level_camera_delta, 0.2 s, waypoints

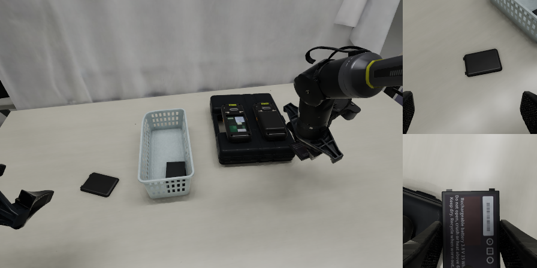R 255 411 393, 26 94 23, 40 11 -91, 50. L -314 344 239, 14 69 71, 90 20 -38, 99. Camera 516, 0 69 73, 100 0 0

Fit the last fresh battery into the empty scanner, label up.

R457473529497460500493 L500501500500500500501
